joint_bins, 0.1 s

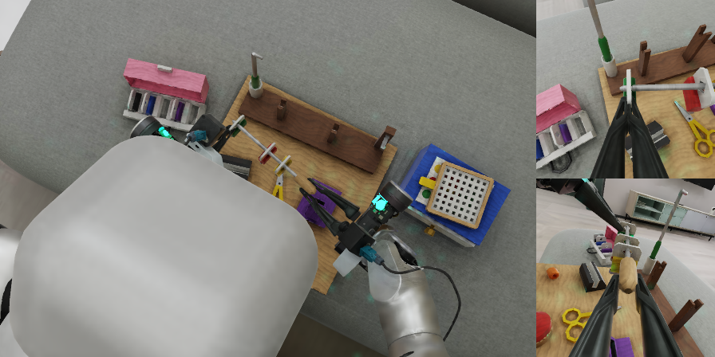R joints -38 -33 63 24 9 24 -46, 255 -43 117, 22 98 -1, 94 -21 28, 13. L joints -2 17 -25 -26 -6 18 46, 267 97 121, 82 -17 -55, -22 -98 -3, 2. Camera 114 -53 1007, 14 8 -99, 49 -87 0

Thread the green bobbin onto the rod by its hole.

128 128 128 128 128 128 128 0 128 126 126 127 131 130 130 0
